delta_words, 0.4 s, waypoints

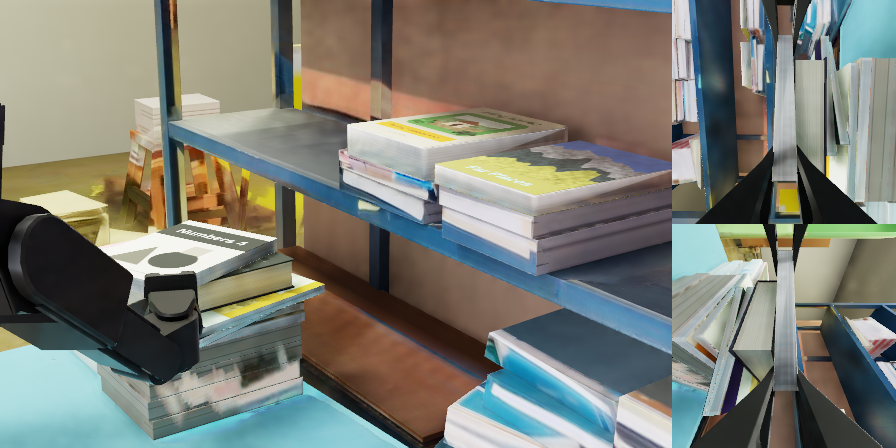R -227 473 1254, -19 0 98, 0 -100 0, 20. L -357 473 1337, 97 1 23, -1 100 0, 20. Camera 709, 0 29 96, 100 0 0

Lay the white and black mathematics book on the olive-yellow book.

R right 1 up 63 away 2 tipaway 0 close 11 L right 3 up 61 tipaway 0 close 11
